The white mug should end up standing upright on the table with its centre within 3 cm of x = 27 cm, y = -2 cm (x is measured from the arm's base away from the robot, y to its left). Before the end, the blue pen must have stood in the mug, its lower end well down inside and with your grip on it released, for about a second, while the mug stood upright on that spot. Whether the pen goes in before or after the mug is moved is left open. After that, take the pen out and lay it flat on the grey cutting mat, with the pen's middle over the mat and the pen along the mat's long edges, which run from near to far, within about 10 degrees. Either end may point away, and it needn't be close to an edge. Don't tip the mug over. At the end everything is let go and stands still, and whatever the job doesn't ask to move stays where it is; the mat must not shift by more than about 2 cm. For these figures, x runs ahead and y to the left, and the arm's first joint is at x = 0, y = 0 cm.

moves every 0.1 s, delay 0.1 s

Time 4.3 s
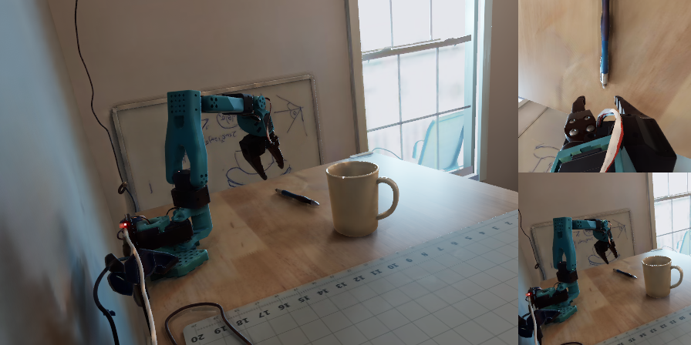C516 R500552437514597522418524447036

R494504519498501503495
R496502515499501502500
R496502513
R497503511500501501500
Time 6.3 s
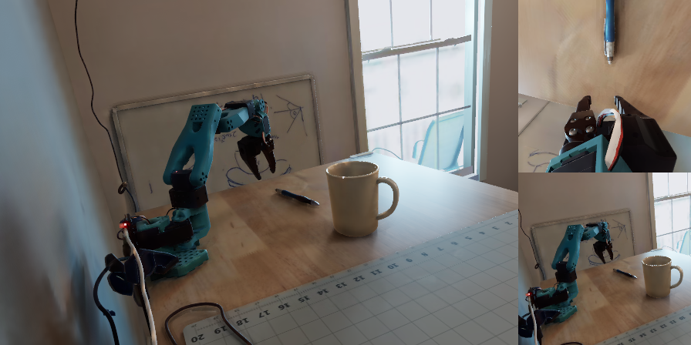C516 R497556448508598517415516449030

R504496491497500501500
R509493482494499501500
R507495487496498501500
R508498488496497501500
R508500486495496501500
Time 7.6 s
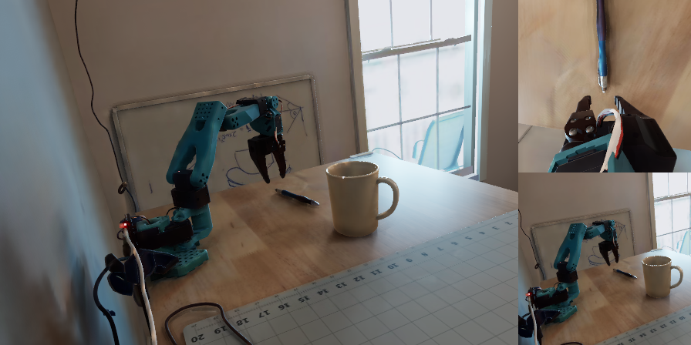C516 R502555437502600503414503450030

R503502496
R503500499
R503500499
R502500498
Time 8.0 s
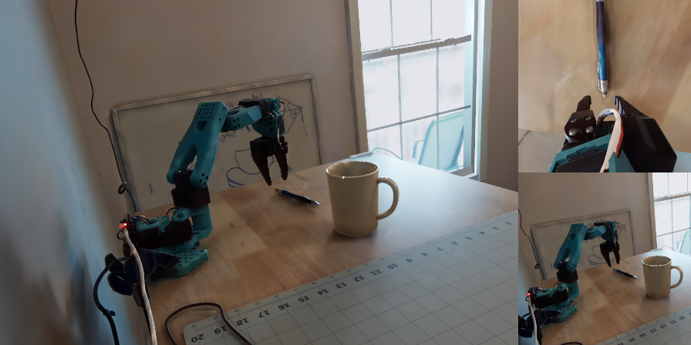C516 R502556437502600502413502450030

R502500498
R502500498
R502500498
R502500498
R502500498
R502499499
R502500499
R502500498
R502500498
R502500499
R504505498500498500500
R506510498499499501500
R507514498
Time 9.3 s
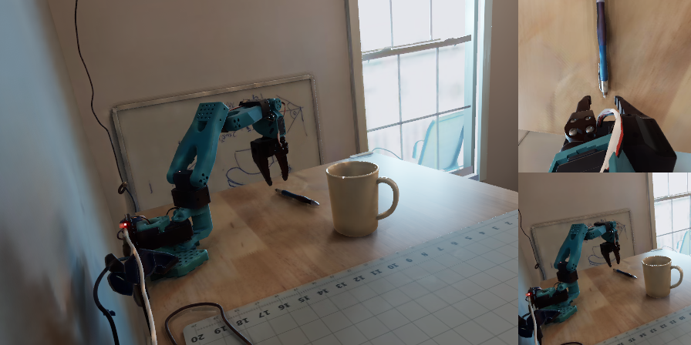C516 R503557436501600501413502451030

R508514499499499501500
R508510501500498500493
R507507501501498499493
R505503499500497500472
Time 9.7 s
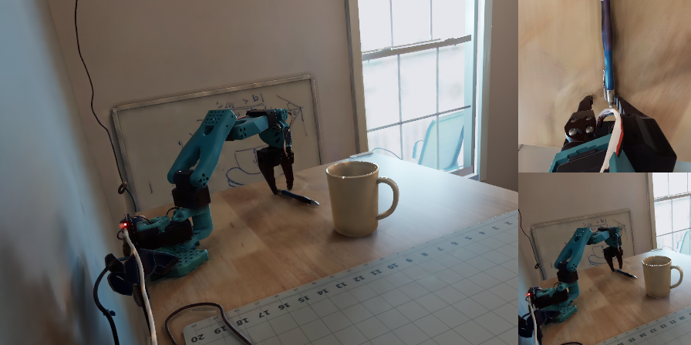C516 R505562437501600501412501452027

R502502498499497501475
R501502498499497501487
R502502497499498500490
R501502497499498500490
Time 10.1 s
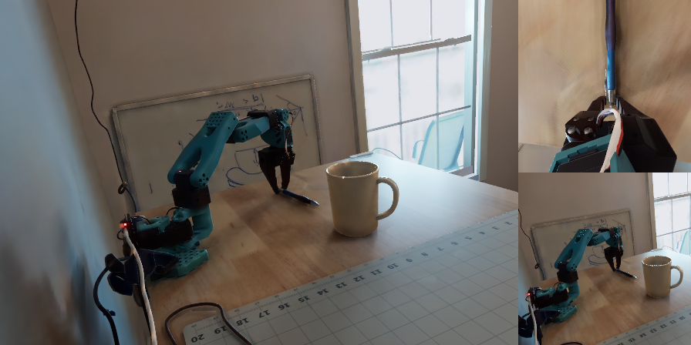C516 R505562437501600502412502452011

R501501498499497500490
R502496498500497500490
R502492498501498499490
R502486499503498498490
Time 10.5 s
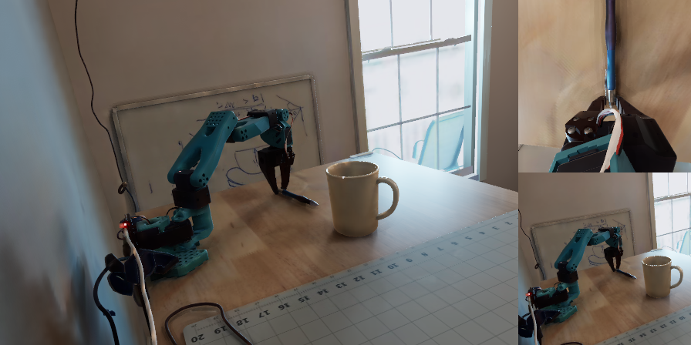C516 R505562437501600501412501452011

R503481499504498497490
R503483499504497497490
R502486499503497497490
R502492499502498498490
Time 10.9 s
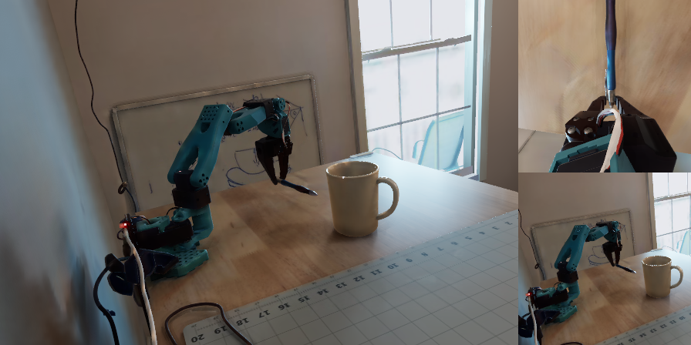C516 R505556437504600505412506452011

R503496499
R502499498
R502499499
R502499500
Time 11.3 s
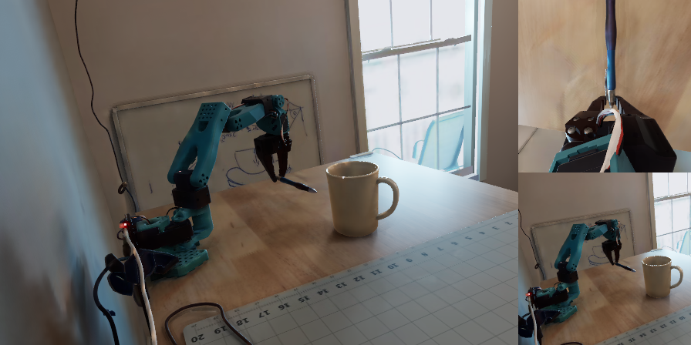C516 R505555437504600506412507452011

R503499499
R503498499
R503499500
R503499500
R503499499
R503499499
R502499499
R502499499
R503498499
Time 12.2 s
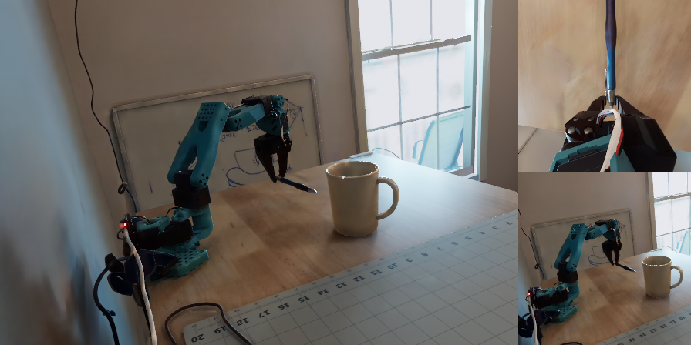C516 R505555437504600506412507452011

R503498500
R505491498503500498490
R507485496505503496490
R512478494508508494490
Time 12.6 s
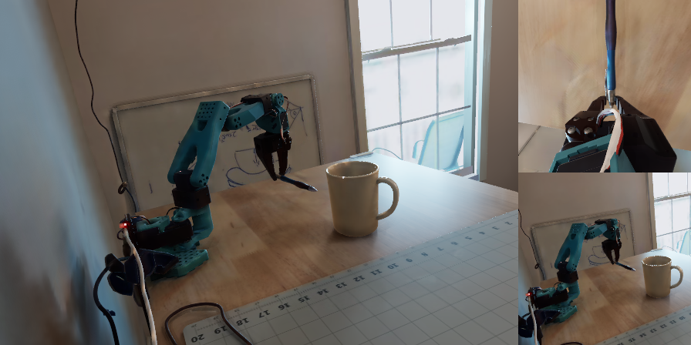C516 R506553437506599508412509453011

R515476492510512494490
R516475490511516494490
R515475490511516494490
R515476489511516494490
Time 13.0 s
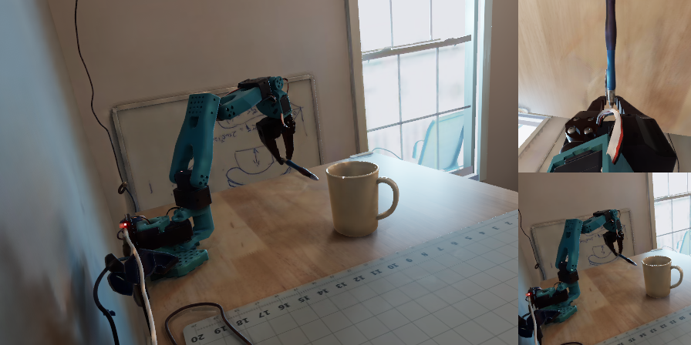C516 R511543434517597519407522470011

R515475489511516494490
R515475488511516494490
R515475488512516494490
R515475488512516494490
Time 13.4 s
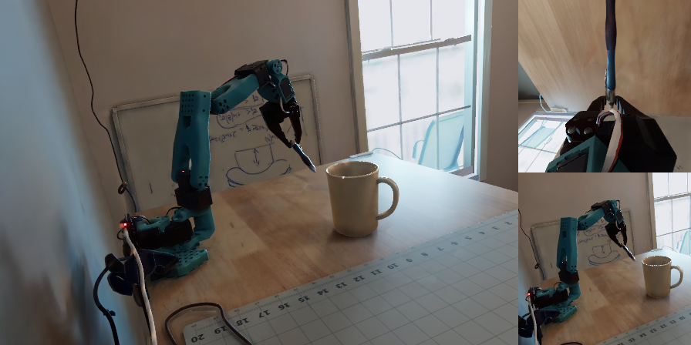C516 R515535430527593526405530492011

R515475488512515493490
R514473487512514493490
R514473486512515493490
R513474486512515493490
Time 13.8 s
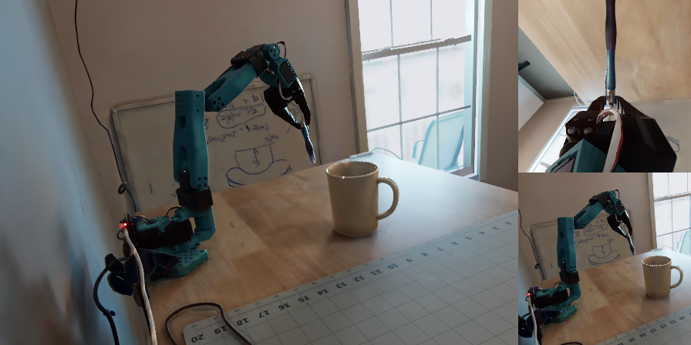C516 R521524425543584534410538521011

R512474486512514493490
R512475485512514493490
R512477483512514494490
R513482481511515495490
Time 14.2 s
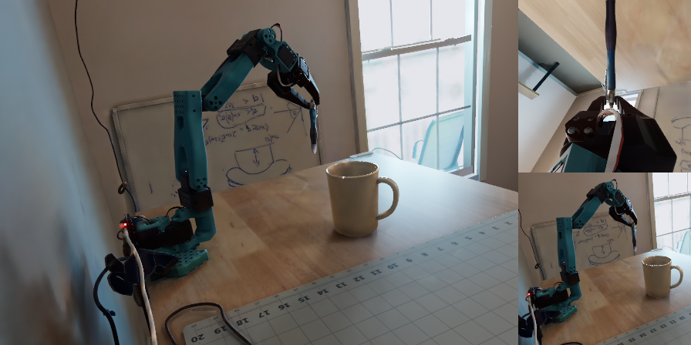C516 R525516421555575537418540542011

R513486480511516495490
R513489479512516494490
R512493478511516495490
R511494477511515496490
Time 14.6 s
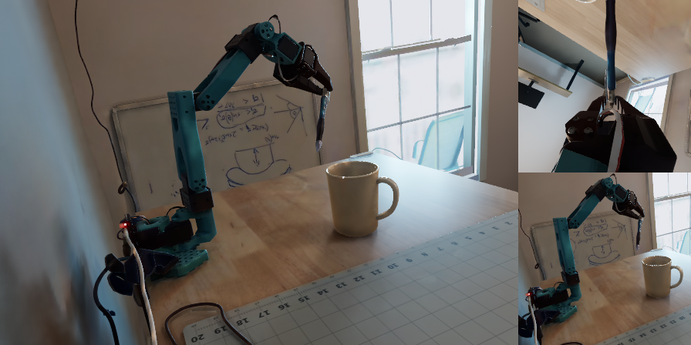C516 R531510413570563534435535567011

R510493477511515495490
R510492476512515494490
R509493477511515495490
R509494476511514494490
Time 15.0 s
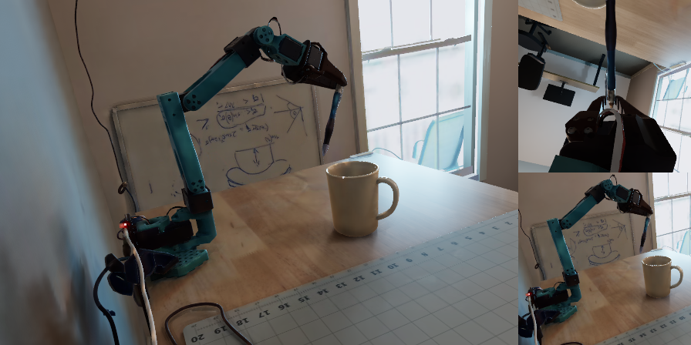C516 R535508404580553528453526585011

R508493476511514493490
R507493475511514494490
R506494477510513494490
R503495484506508496490
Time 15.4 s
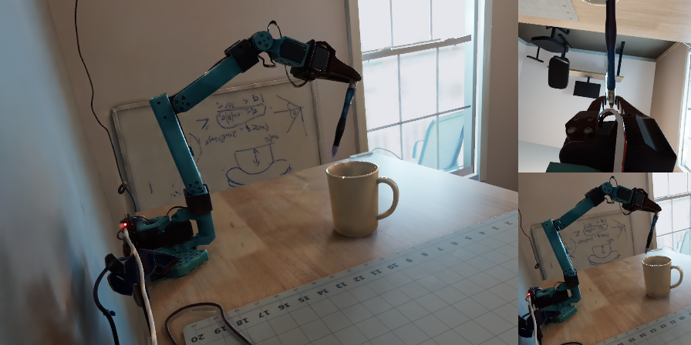C516 R538505396588543519473514595011

R502496487505507496490
R502496486506507495490
R502496486505507496490
R501496488504506497490
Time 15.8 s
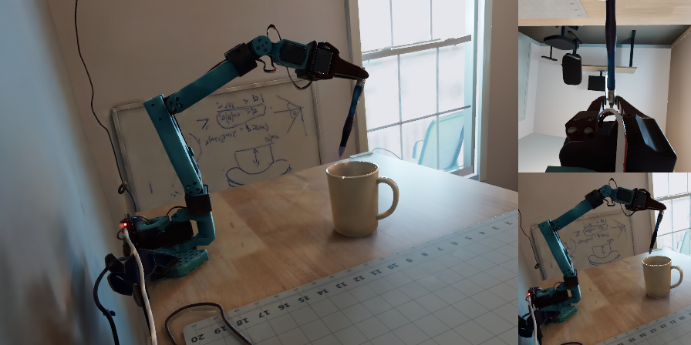C516 R540504391592537514482507598011

R500496491503504497490
R500497491502504497490
R501496490503504497490
R501496490504505496490
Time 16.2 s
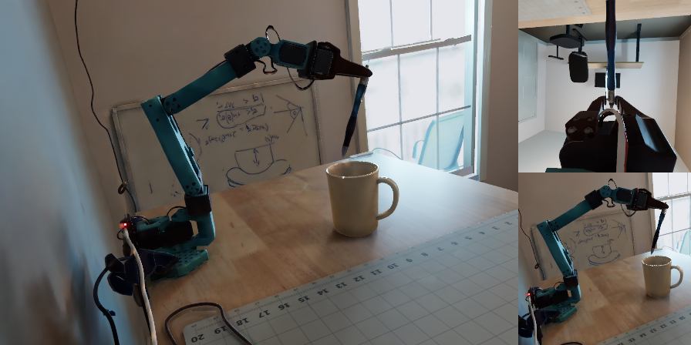C516 R540504388594534510488503599011

R501497491503504497490
R500498494501503498490
R500497496
R499498496
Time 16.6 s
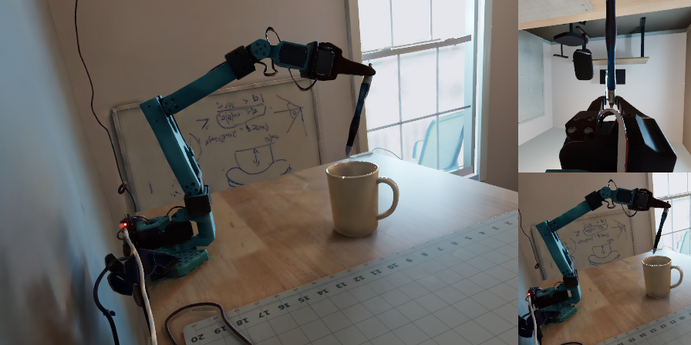C516 R540503386595531508491500600011

R499498496
R499498497
R500498497
R500498497
R499497497
R499498497
R500498497
R500498497
R499499497
R499499497
R500498497
R501507497500501501490
R503516497500501502490
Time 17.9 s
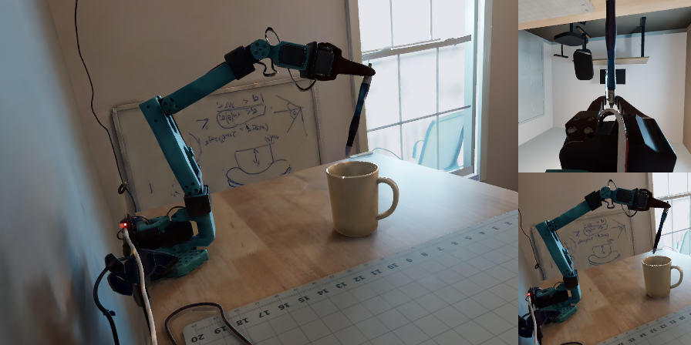C516 R540504386594532508491500600011

R504526496500501504490
R505532496499502506490
R503522496500501504490
R502522496500501504490
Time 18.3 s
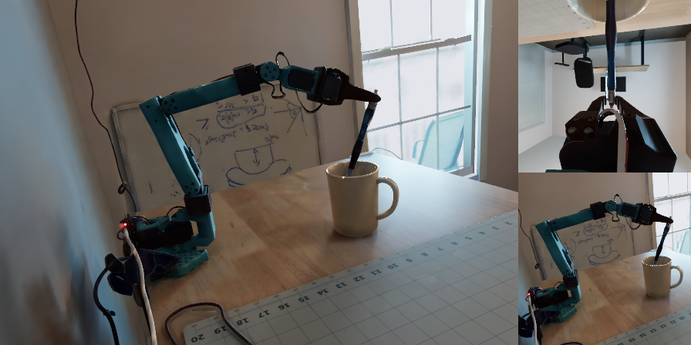C516 R542514386593537508492500600011

R502525496499501504490
R501521496500501504490
R500516496500501503490
R499516496499501502490
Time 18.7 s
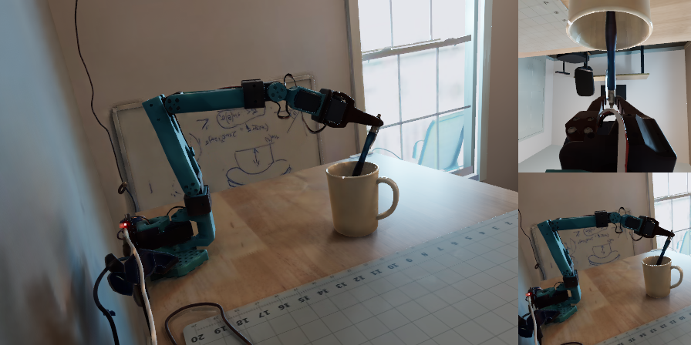C516 R542522386590542507492500600011

R499516496500501503490
R499510496
R499509496500501501490
R500508497
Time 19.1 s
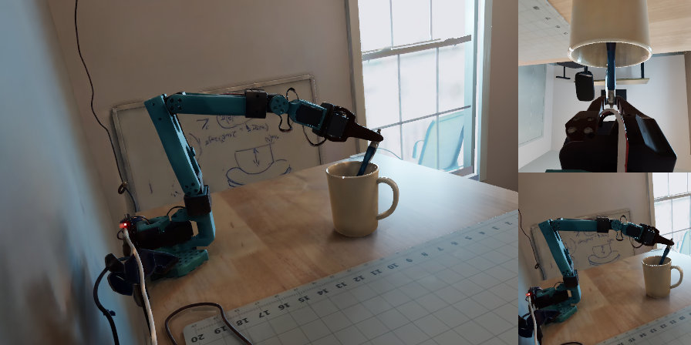C516 R542527386589545507492500600011

R500508497500501501490
R499508496
R500504497
R500504497500501501490
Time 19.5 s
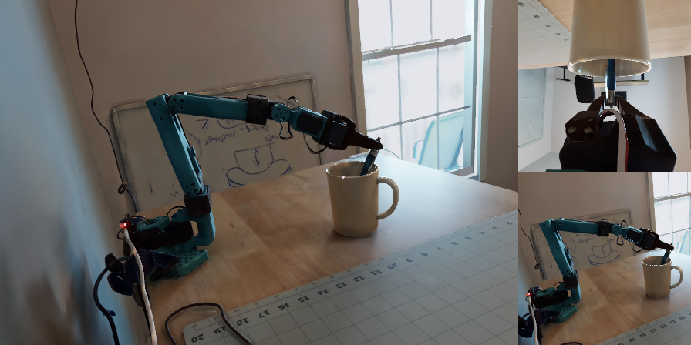C516 R542531385589546507492500600011

R500505497
R500504497500501500514
R499502497500501501512
R500500497500501500509
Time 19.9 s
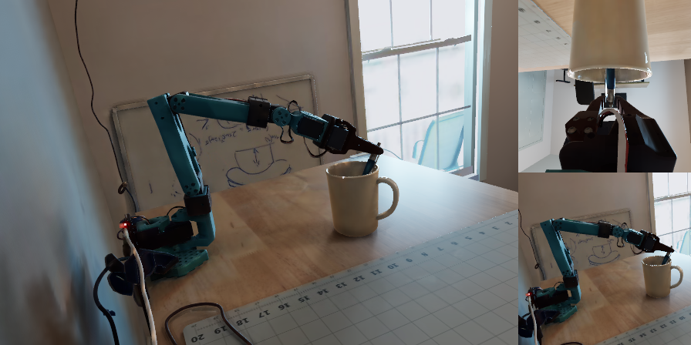C516 R542532385588547507492500600016

R500500497
R500500497
R500500497
R500501497
R500500497
R500500497
R500500497
R500500497
R499501497
R500500497
R500500497
R500500497
R500500497
R500500497
R500500497
R500500497
R500500498
R500500498
R496498498
R491496499
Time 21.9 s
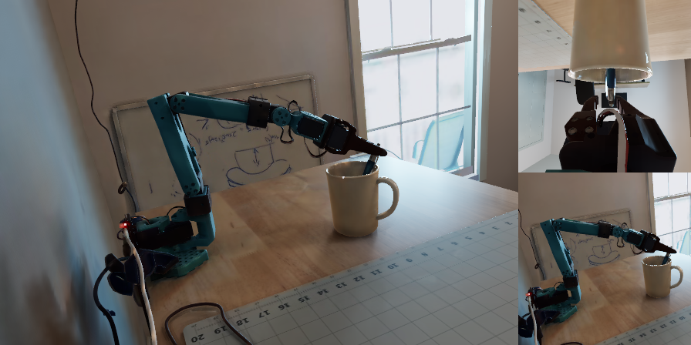C516 R542532385588547507492500600021

R487493499500500502506
R485491498499500504506
R487494496499501508505
R491497494499502512500
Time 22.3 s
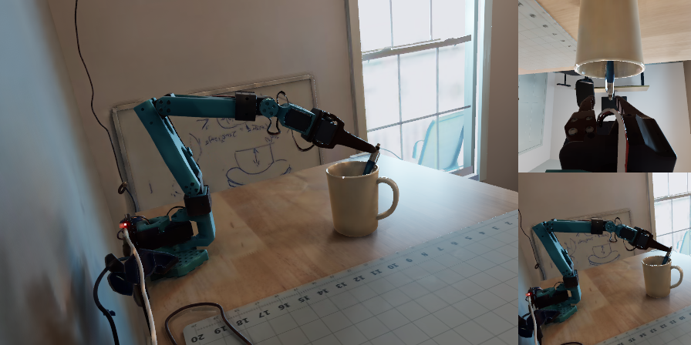C516 R537530385586550506492500600026

R495498492499503514500
R497501491499503515500
R497504491499503517500
R497504491499503517500
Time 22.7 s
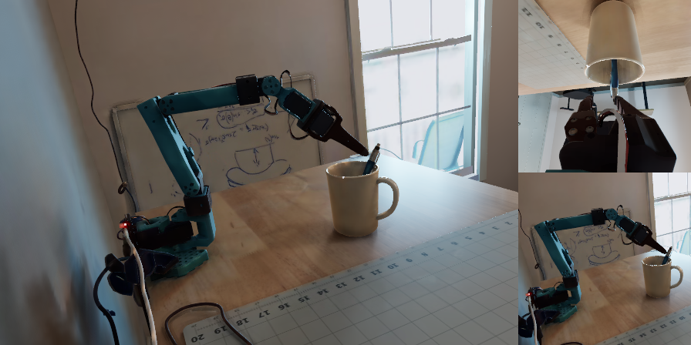C516 R534530382571570503496500600027

R497504491499504517500
R497503491499503516500
R499501494500502509500
R499502495500502509500
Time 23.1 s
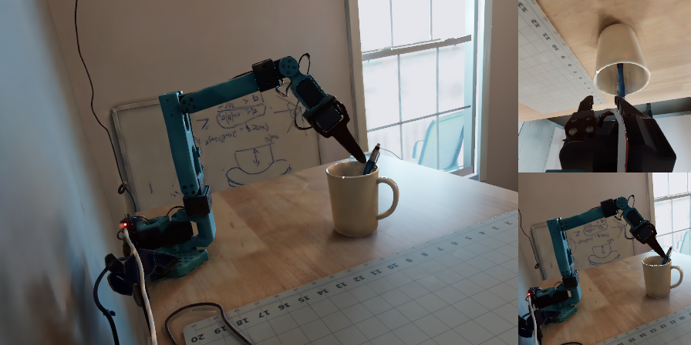C516 R532532380553585500500500600027

R496503493500503513500
R498503494500502509500
R499502495500502507500
R498502495500502509500
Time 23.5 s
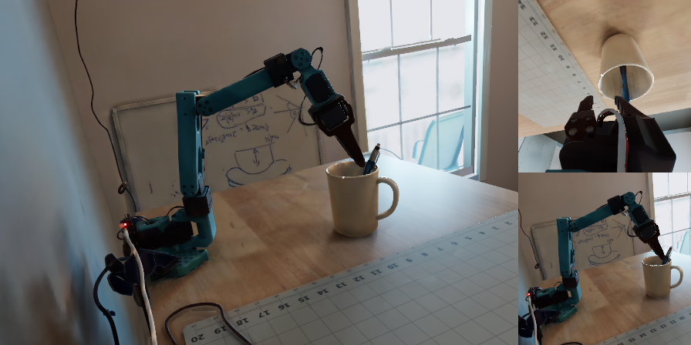C516 R531533378542591499502500600027

R499501496500501505500
R500500497
hold
hold
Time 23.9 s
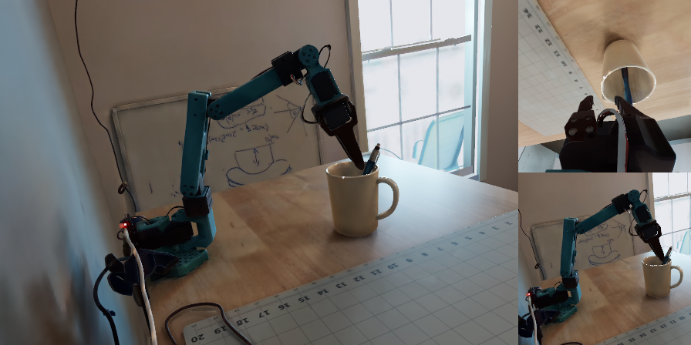C516 R531533377535594499503500600027

hold
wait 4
R500508500
R500514499500501501500
R500519497
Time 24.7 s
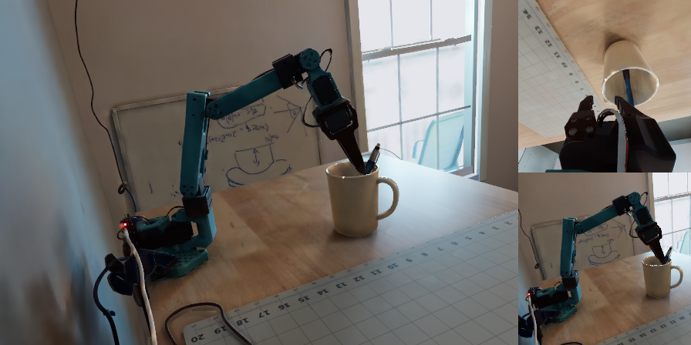C516 R531534377535594499504500600027

R500519497500501501500
R499514498
R499510498500501500494
R499509497500501500494
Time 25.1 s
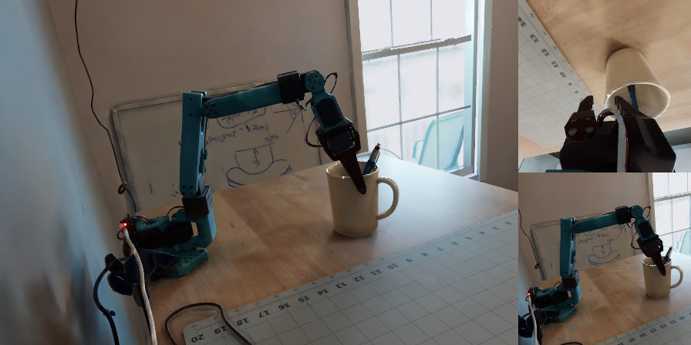C516 R531542376532595498505500600027

R500506498
R500502500500500500477
R500501500500500500478
R500501500500500500488
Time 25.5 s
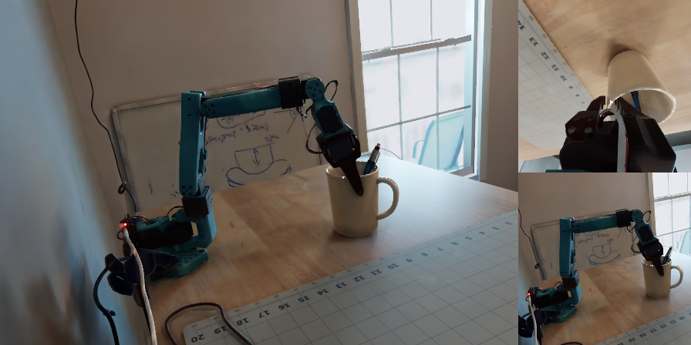C516 R530544375532595498507500600008

hold
hold
hold
R500496501500500498496
R500492500
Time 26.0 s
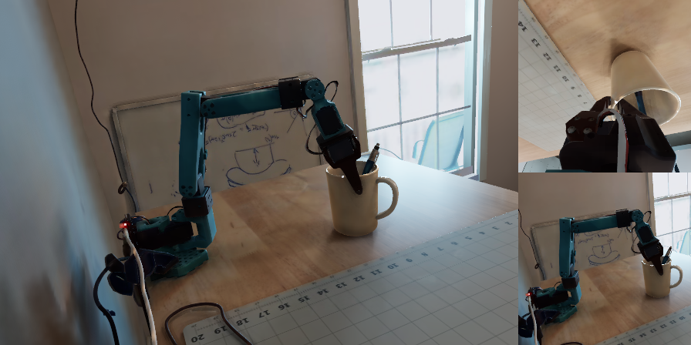C516 R530544375532595498507500600005

R501488501500500497496
R501486501500500496496
R503488500500500495495
R504489500500500495495
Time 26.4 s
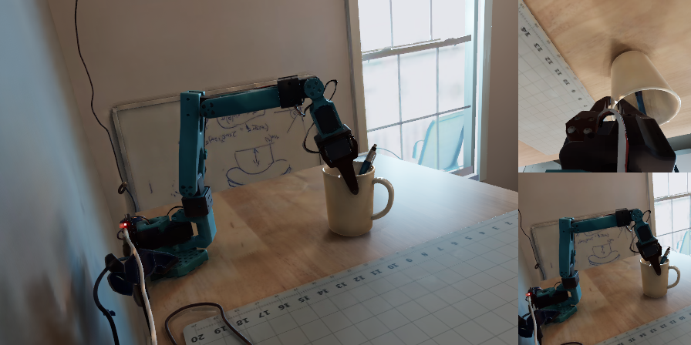C516 R529544375529596498507500600005

R504489501500500494495
R504490501500500494495
R505490500500500494495
R505490500500500494495
R504490501500500494495
R504490501500500494496
R505490500500500494495
R504490500500500495495
R504490501500500494495
R504490501500500494495
R505490500500500494495
R505483504500498492495
R505476508500497491495
R504473519500492490495
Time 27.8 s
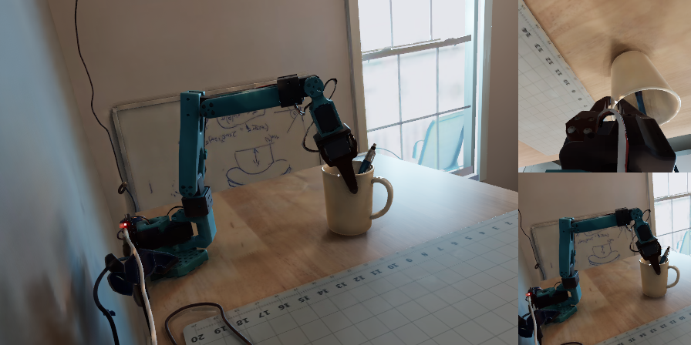C516 R529544375528596498507500600005

R503472529500487489495
R500480535500485492495
R499488532501486493495
R500490522501490494495
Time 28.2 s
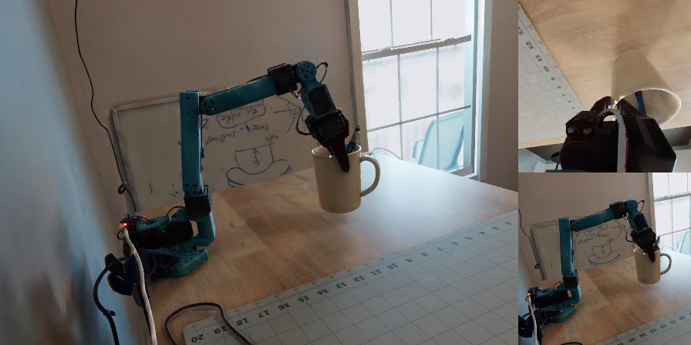C516 R529538385532595502492500600005

R500495515501494495495
R501500512501495496495
R501500510501496496495
R502499506501498495495
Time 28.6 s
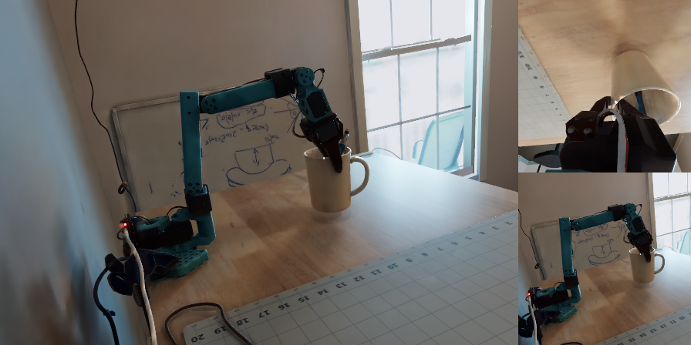C516 R527541391530595506481500598005

R503499503501499496495
R503497503501499496495
R504496503501499495495
R504495503501499496495
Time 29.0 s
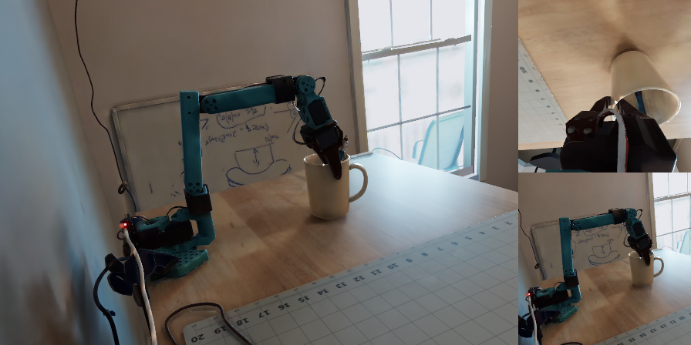C516 R527544392529596506481500598005

R504497503501499496495
R503500503501499497495
R502500503
R501499502500499499522
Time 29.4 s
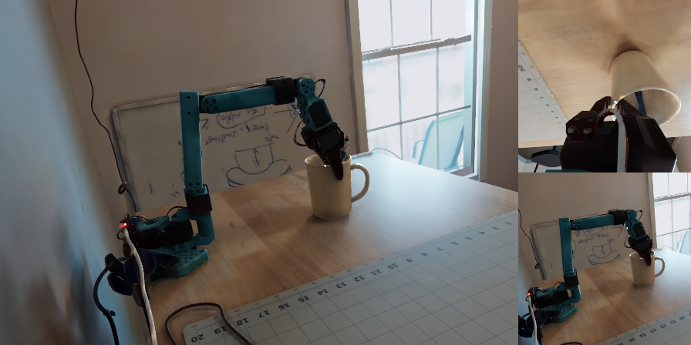C516 R528544392531595506481500598005

R502498502500499499522
R501499502500499499517
R500499502
hold
